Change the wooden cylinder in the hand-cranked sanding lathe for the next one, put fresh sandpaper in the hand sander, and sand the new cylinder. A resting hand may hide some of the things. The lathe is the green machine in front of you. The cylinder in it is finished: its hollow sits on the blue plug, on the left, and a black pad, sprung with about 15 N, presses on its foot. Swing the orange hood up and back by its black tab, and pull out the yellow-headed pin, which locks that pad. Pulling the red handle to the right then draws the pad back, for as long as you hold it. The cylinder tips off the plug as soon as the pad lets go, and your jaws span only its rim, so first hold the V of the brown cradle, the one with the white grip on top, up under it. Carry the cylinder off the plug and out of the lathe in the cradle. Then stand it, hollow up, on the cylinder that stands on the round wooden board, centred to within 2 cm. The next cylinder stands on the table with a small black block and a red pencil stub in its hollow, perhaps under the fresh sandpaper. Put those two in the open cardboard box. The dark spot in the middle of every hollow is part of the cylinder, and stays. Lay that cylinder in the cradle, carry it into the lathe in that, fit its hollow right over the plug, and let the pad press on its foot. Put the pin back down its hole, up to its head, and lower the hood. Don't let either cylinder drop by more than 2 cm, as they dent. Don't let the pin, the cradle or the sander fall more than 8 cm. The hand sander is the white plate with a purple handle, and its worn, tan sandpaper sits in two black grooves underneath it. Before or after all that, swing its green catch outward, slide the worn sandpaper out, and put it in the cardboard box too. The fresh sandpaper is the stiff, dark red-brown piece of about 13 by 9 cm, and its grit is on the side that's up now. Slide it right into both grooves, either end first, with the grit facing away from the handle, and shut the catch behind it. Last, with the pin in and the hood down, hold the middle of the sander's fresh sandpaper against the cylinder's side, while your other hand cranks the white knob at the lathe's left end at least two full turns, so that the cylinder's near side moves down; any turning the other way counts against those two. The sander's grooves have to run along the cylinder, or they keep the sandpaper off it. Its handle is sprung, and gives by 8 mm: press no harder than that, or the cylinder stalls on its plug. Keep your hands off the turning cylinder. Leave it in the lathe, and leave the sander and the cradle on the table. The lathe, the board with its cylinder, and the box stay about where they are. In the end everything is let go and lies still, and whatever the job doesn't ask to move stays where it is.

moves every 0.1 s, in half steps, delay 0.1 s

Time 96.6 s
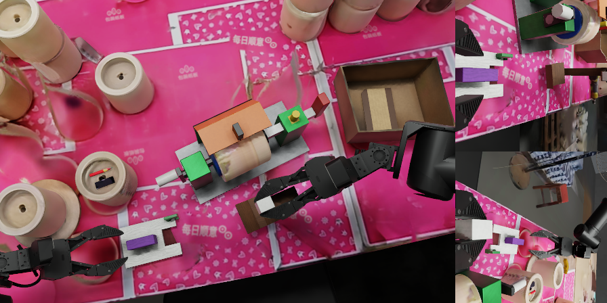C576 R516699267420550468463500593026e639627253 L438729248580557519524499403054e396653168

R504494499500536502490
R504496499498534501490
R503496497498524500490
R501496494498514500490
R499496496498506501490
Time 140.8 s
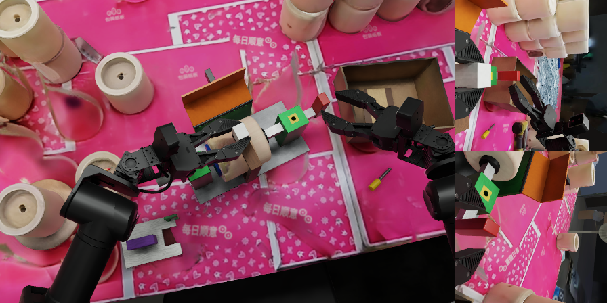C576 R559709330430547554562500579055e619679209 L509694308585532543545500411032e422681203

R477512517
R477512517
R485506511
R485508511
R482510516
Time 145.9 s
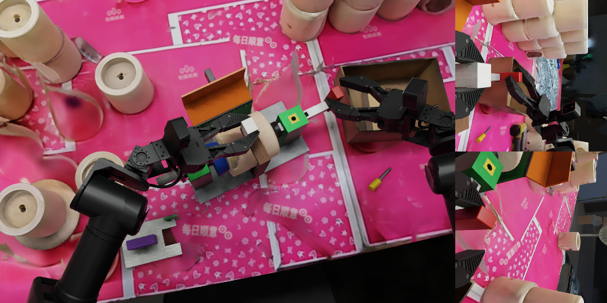C576 R563713341427546551558503581059e620678220 L514693311584532543545501411032e425681206

R534496520503508495500 L509504504
R534496522503508495500 L509504504
R534496522503508495500 L508502502
R534496520503508495500 L506502499
R534496520503508495500 L504502501
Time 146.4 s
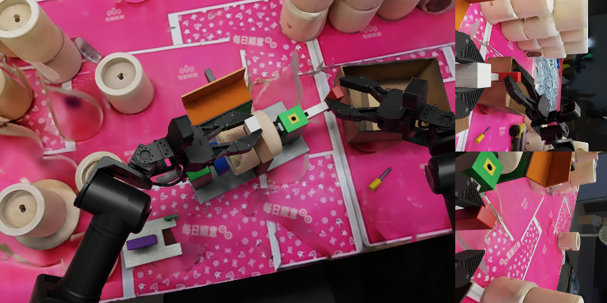C576 R563713341427546551558503581059e620678220 L515693312584532543545501411032e426682207

R534496522503508495500 L504502499
R534496522503508495500 L504502499
R534496520503508495500 L504502499
R534496520503508495500 L504502499
R534496520503508495500 L504502499
R534496522503508495500
R534496522503508495500
R534496520503508495500
R534496520503508495500
R534496520503508495500 L504500493
R534496520503508495500 L507500487
R534496520503508495500 L514500468
R534496520503508495500 L518504457
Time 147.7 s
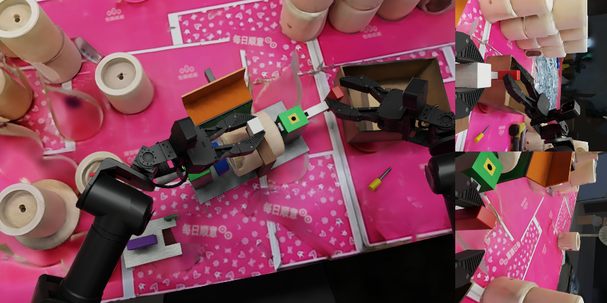C576 R564713341427546551558503581059e619678220 L517693310584532543546501411032e426682205

R534496520503508495500 L525502446
R534496520503508495500 L525502444
R534496520503508495500 L526502442
R534496520503508495500 L527504445
R534496520503508495500 L527504445
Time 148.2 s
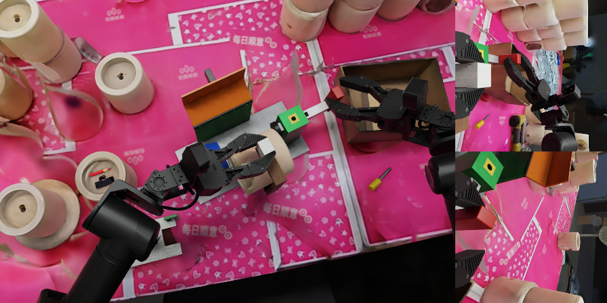C576 R564713341427546551558503581059e619678220 L523693298584532543546501411032e425684198

R534496520503508495500 L528504443
R534496520503508495500 L534510440
R534496520503508495500 L541516440
R534496520503508495500 L529514455
R534496520503508495500 L525516463
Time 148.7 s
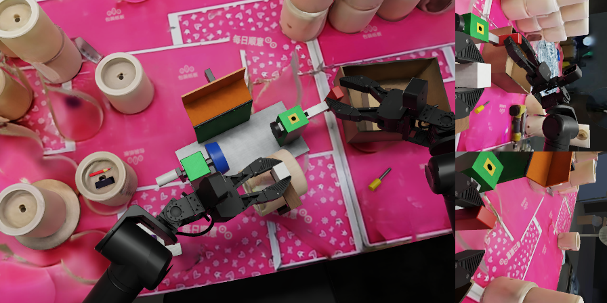C576 R564713341427546551558503581059e619678220 L531695286584532543545501411032e425685191

R534496520503508495500 L523516471
R534496520503508495500 L529518466
R534496520503508495500 L525512471
R534496520503508495500 L520508478
R534496520503508495500 L517504481
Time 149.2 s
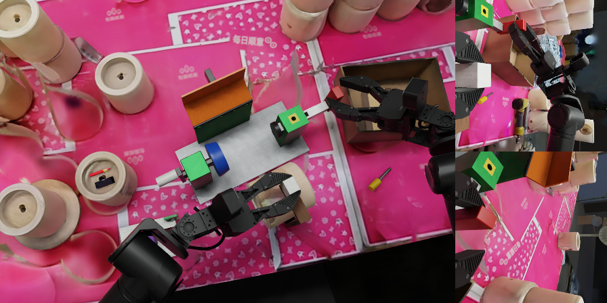C576 R564713341427546551558503581059e619678220 L536699279584533543545501411032e427686187

R534496520503508495500 L514502485
R534496520503508495500 L513502487
R534496520503508495500 L513502489
R534496520503508495500 L511502488
R534496520503508495500 L511502488
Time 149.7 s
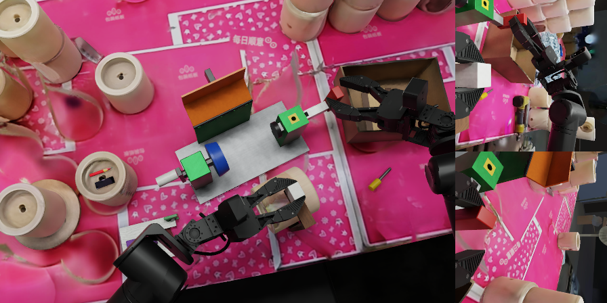C576 R564713341427546551558503581059e619678220 L538700277584533543545501411032e427687186

R534496520503508495500 L511502488
R534496520503508495500 L511500490
R534496520503508495500 L508498492
R534496520503508495500 L503496495
R534496520503508495500 L503496495
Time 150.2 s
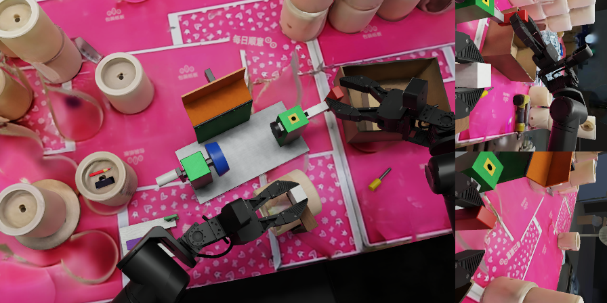C576 R564713341427546551558503581059e619678220 L539701276584533543545501411032e428687185

R534496520503508495500 L503498497
R534496520503508495500 L503498497
R534496520503508495500 L503498497
R534496520503508495500 L503500497
R534496520503508495500 L503500497
R534496520503508495500 L503502497
R534496520503508495500 L503504497
R534496520503508495500 L501510496
R534496520503508495500 L501512496
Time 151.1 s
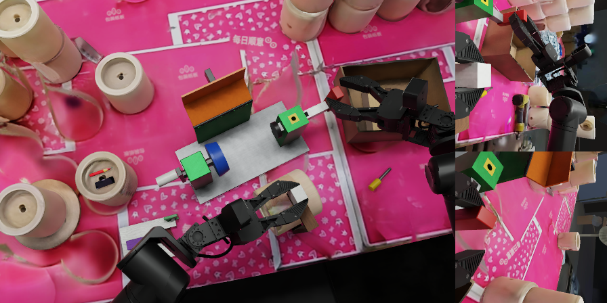C576 R564713341427546551558503581059e619678220 L539701276584532543545501411032e428687185

R534496520503508495500 L501514494
R534496520503508495500 L503512495
R534496520503508495500 L503512495
R534496520503508495500 L501512496
R534496520503508495500 L501512494
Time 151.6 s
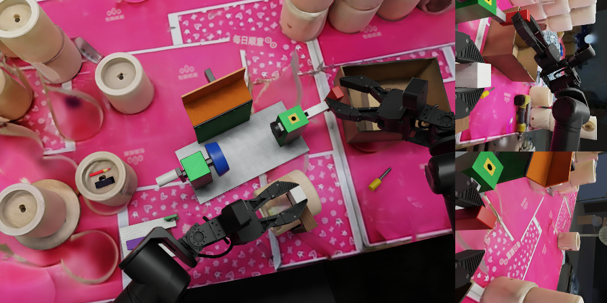C576 R564713341427546551558503581059e620678220 L539703276584532543545501411032e428687184

R534496520503508495500 L503512495
R534496520503508495500 L503514495
R534496520503508495500 L501514496
R534496520503508495500 L503512495
R534496520503508495500 L503510495
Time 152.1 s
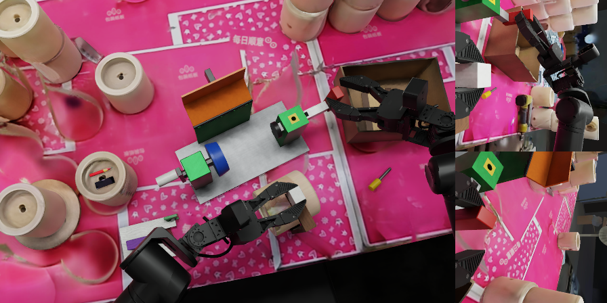C576 R564713341427546551558503581059e620678220 L539706276584533543545501411032e428687184

R534496520503508495500 L503510495
R534496520503508495500 L503508497
R534496520503508495500 L503512495
R534496520503508495500 L501514494
R534496520503508495500 L500500500500500500490
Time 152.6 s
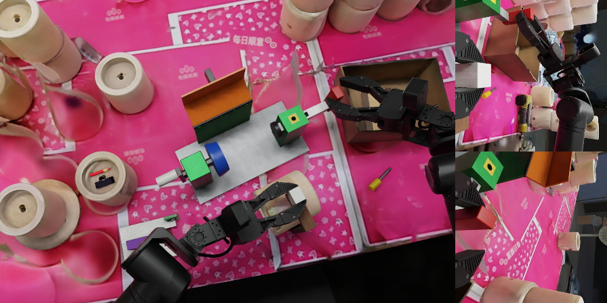C576 R564713341427546551558503581059e620678220 L540706276584532543545501411032e429687184

R534496520503508495500
R534496520503508495500
R534496520503508495500
R534496520503508495500
R523496516503508495500
R514496511503508495500
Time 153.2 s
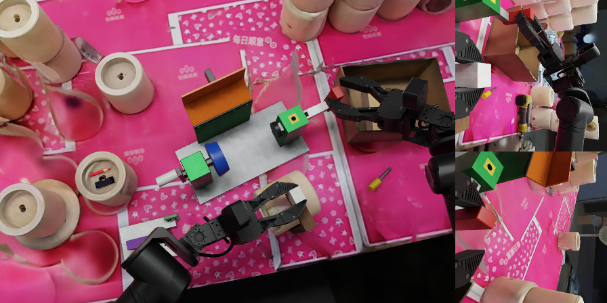C576 R563713341427546551558503581059e619678219 L540706276584532543545501411032e429687184

R503496505503508495500
R497496503503508497500
R495496503503506497500
R495496503503506497500
R495496503503506495500
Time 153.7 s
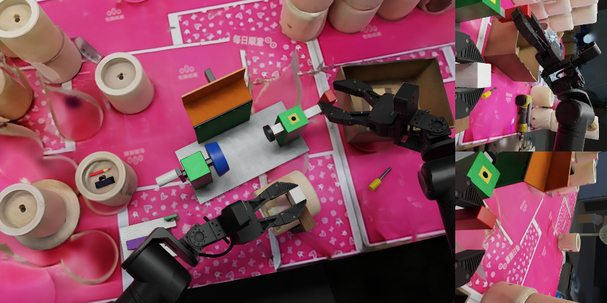C576 R558713338428546552559503581059e618679217 L540706276584532543545501411032e429687184

R501496504503506495500
R501494504503506497500
R500494502503506497500
R494492501503504497500
R492490498503504497500
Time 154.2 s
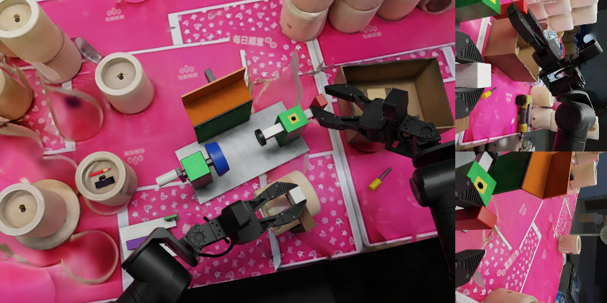C576 R554713335429547552560502580058e617680215 L540706276584532543545501411032e429687184

R485490494
R481492492
R502466482
R522434474
R527434482
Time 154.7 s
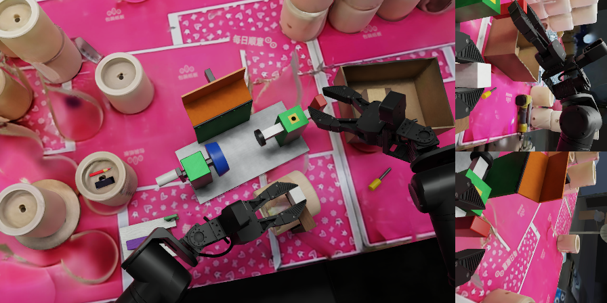C576 R553706332430547554562501579056e617680213 L540706276584532543545501411032e429687184

R519458488
R508482494
R502492499
hold
hold
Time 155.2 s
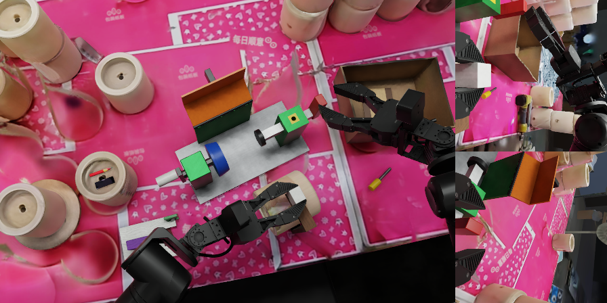C576 R556701331430547554562501579056e620678211 L540706276584532543545501411032e429687184

hold
L500502500
L500504500
L500504500
L500504500500500500529
L500504500500500500529
L500506500500500500526
L498514500498500501512
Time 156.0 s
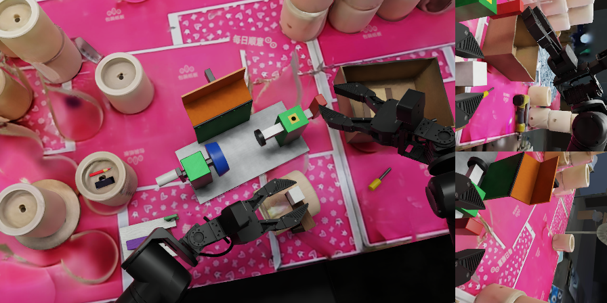C576 R556701331430547554562500579056e620678211 L540705276585530543545502411052e429687184

L498516500
L498516500
L496516499
L496516499
L485512492
L474506488496498501500
L456506477491498494496
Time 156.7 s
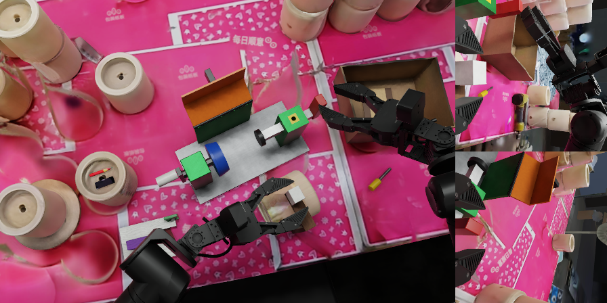C576 R556701331430547554562500579056e620678211 L539704275585529543545502411059e427687182

L444506468486498489500
L442524468479498483490
L450530470477496476492
L453544475473494475488
L457546474471496477492
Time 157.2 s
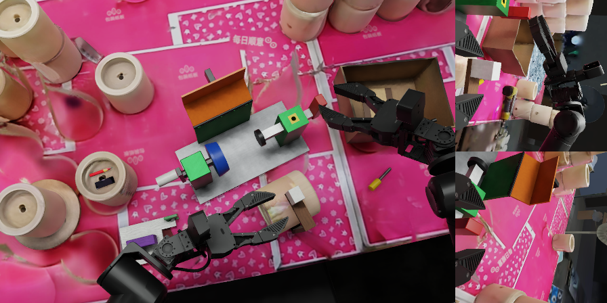C576 R556701331430547554562500579056e620678211 L527704267590517541544478413049e422683171

L462546477471496477490
L466544480471494477493
L473542483471494477492
L476538486468494478495
L481536492468492478495
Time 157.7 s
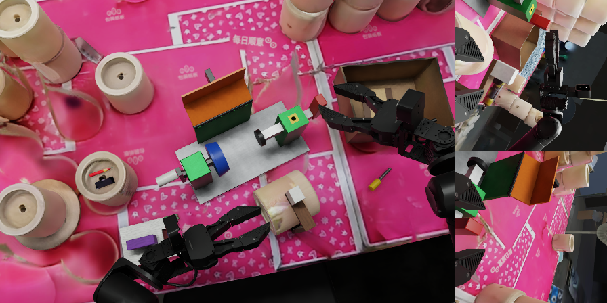C576 R556701331430547554562500579056e620678211 L520709263591505542538448423037e424682165

L485536492468492480500
L491536494466492480500
L495532497465492482500
L497532497465492482500
L497532497465492482500
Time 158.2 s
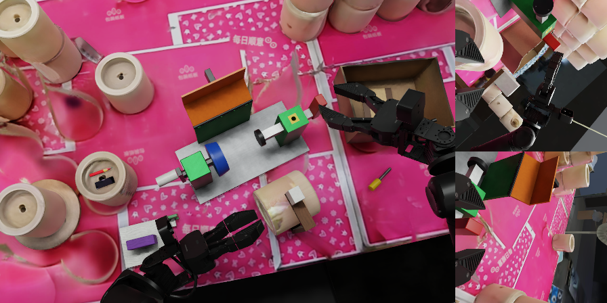C576 R556701331430547554562500579056e620678211 L517714263588499548530423444035e427683161

L499532498465492482500
L499530498465492482500
L499530498465492482500
L499532496465494482500
L499530496467494482500
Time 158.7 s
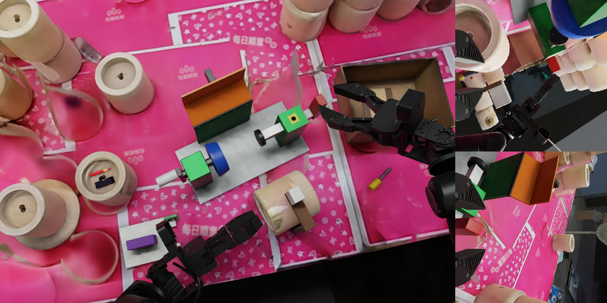C576 R556701331430547554562500579056e620678211 L517717264583497556516406471035e431684158

L499528496471494485500
L499524494478496489500
L499524494480496489500
L501524496476496488500
L501524494478498489500
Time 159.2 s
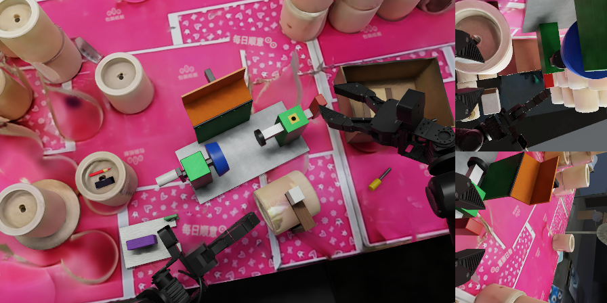C576 R556701331430547554562500579056e620678211 L516721265579498561505401491035e433684156

L501520494483498492500
L501520494487498495500
L502514492491500496500
L502514492
L502514492
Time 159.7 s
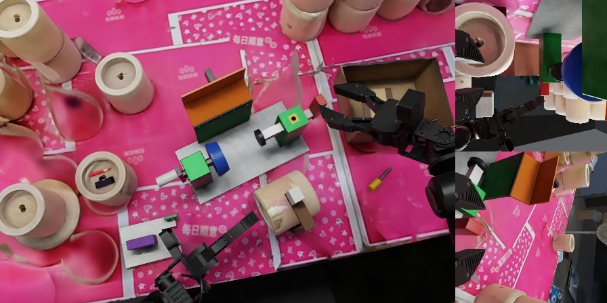C576 R556701331430547554562500579056e620678211 L516722265578498563499400498035e435685156

L504512491
L504512491
L504512493
L504510493
L504510493
L504510493
L504510493
L504510493
L501510494
L501506496
L500504498
hold
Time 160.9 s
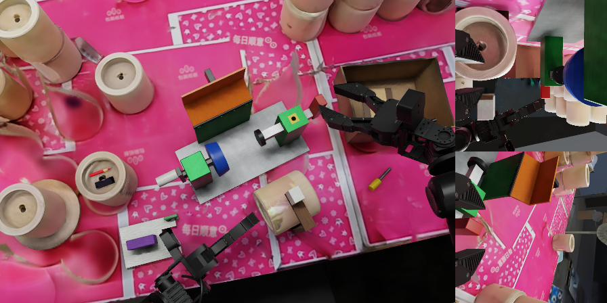C576 R556701331430547554562500579056e620678211 L516723264578499562499400500034e435685156

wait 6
L506500501
L511500505
L522500511500498502500
L529500515
L524496512
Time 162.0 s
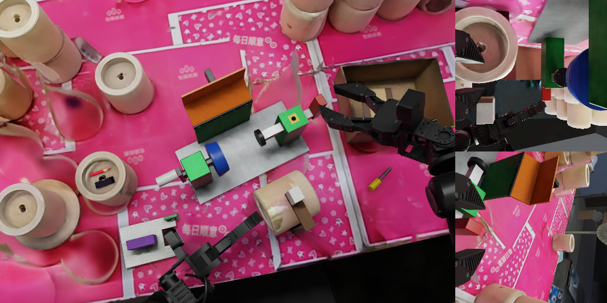C576 R556701331430547554562500579056e620678211 L520724266578500563500400500034e437686156

L518498512
L516502512
L516500510
L513500507
L511500507
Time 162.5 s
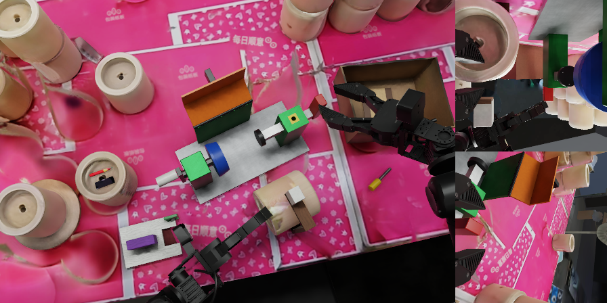C576 R556701331430547554562500579056e620678211 L524723268578500562500400500034e440688158

L509500506
L509502506
L509502506
L509500506
L505500503500500500465
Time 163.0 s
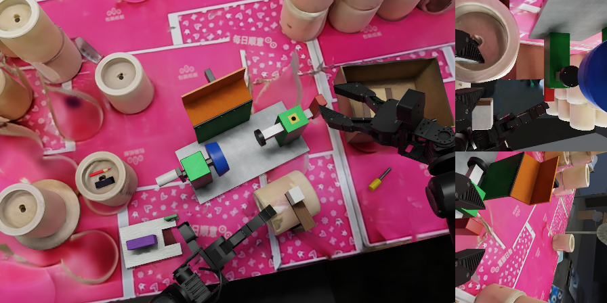C576 R556701331430547554562500579056e620678211 L526723269578500562500400500034e442689159

L501500502500500500465
L500500502500498500475
L500498502500498500482
L500498502500500500482
L500498502500500500482
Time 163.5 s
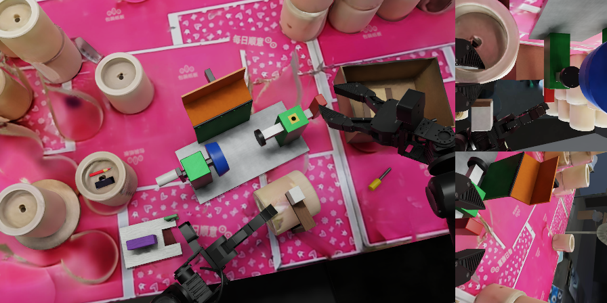C576 R556701331430547554562500579056e620678211 L527724270578500563500400500018e442689159

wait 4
L500494500
L500490500
L498478500
L498466500
L483462492
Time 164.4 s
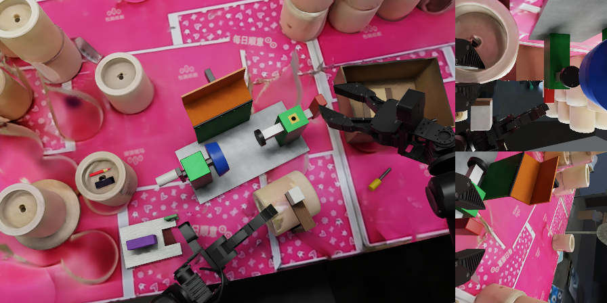C576 R556701331430547554562500579056e620678211 L527722269578502563502400501018e441688158

L467464484
L448472478
L438474473
L435478470
L459482482
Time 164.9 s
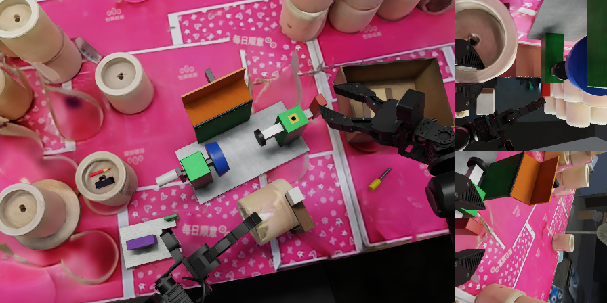C576 R556701331430547554562500579056e620678211 L514719263578503563502400502018e432682153

L460474487504502499490
L446466483504504499490
L434466483504504499490
L435460487502506500490
L439454490501510502490
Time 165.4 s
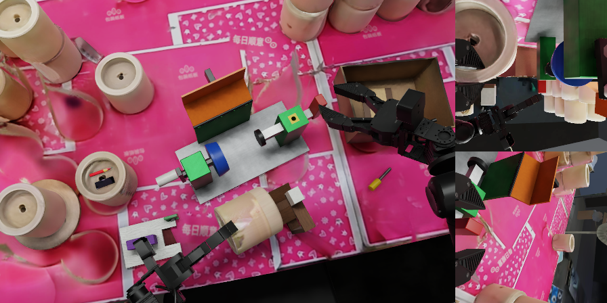C576 R556701331430547554562500579056e620678211 L500715258580504560504400503018e420672151

L438452494501510502490
L429440498501512504490
L418426499500518508490
L415422505503522513490
L417426505503522513490
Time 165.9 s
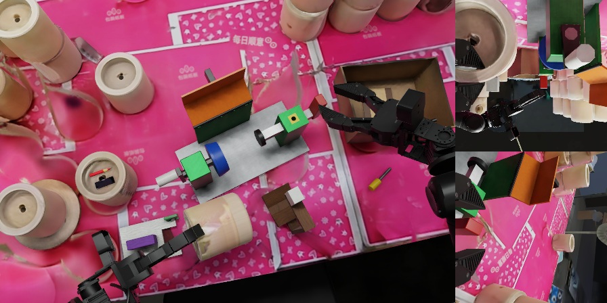C576 R556701331430547554562500579056e620678211 L483705257586512550511401504018e404658155

L423432505501524515490
L423440505500524516490
L425444505502524517490
L429446506505526515490
L433452507504528517490
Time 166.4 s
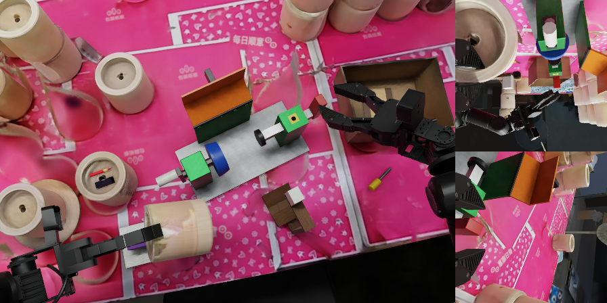C576 R556701331430547554562500579056e620678211 L462691255593527527528404500018e391633170

L435454507504528519490
L439460504503528521490
L442462503503530521490
L443462505505528522490
L444464503507526522490
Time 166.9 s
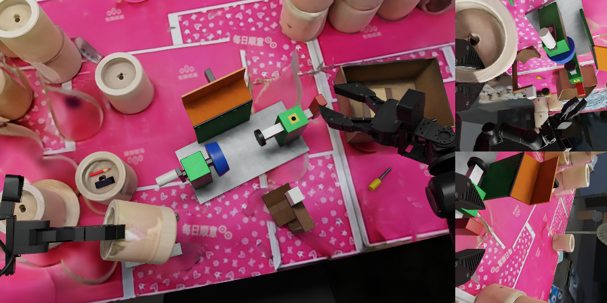C576 R556701331430547554562500579056e620678211 L446684255589546503546412488018e388612185

L443464505507522522490
L444462510509520523490
L442464509510518527490
L442466509512514527490
L442468509514512528490
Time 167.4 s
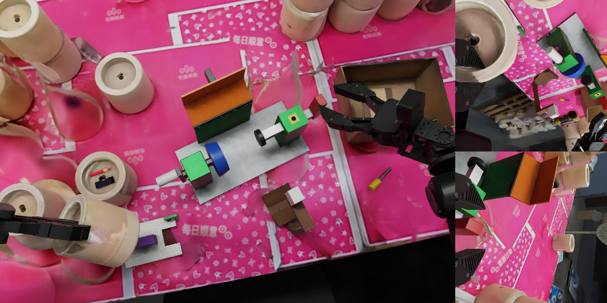C576 R556701331430547554562500579056e620678211 L431679255576565492561425475018e390601189

L443470507514510530490
L442472509516508530490
L440474511517506531490
L440482511519508531490
L440486511519508531490
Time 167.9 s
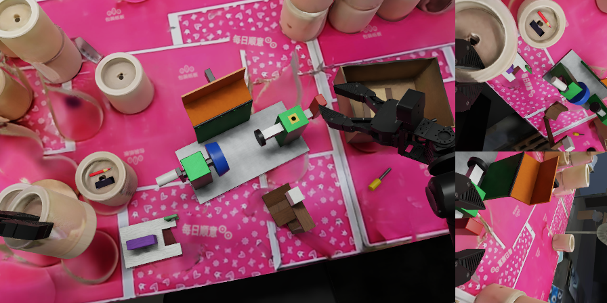C576 R556701331430547554562500579056e620678211 L413674256550586497579453460018e391596183

L442494511520510529490
L442498513520512529490
L443506514518514527490
L448508512517514524490
L463506510512510517490
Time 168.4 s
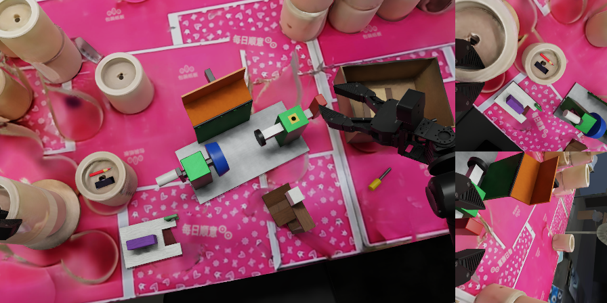C576 R556701331430547554562500579056e620678211 L397677258527596507582481446018e391597176

L473506508509508512490
L473508508509508512490
L476508507510506511490
L477502509508506508490
L484500509506504508490
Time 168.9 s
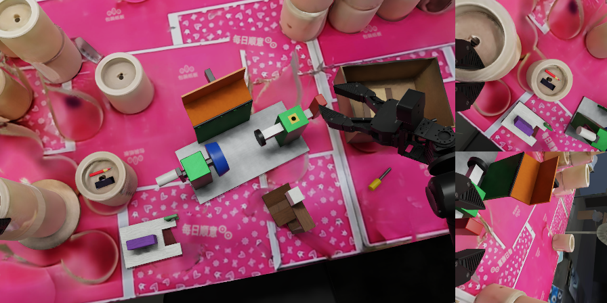C576 R556701331430547554562500579056e620678211 L392680259519598512580492441017e391598173

L486498507504504507490
L486498507505504505490
L488498506505504505490
L484498507505502505490
L486496507505502505490
